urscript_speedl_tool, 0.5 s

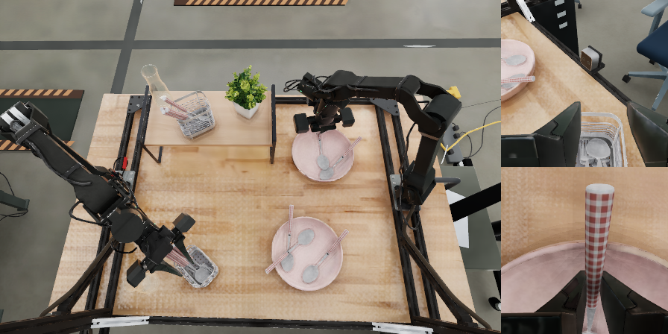R 217 872 486, 0 100 -1, 99 0 14, 9. L -171 719 43, 64 54 -55, -65 -1 -76, 33. Camera 910, -2 92 38, 100 2 0

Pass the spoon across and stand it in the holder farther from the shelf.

speedl(in_tool([0.004, -0.016, -0.109, 0.03, 0.03, -0.07]), a=5) # right
rq_move(255) # right
speedl(in_tool([0.064, -0.022, -0.079, 0.05, 0.03, -0.04]), a=5) # left
rq_move(148) # left
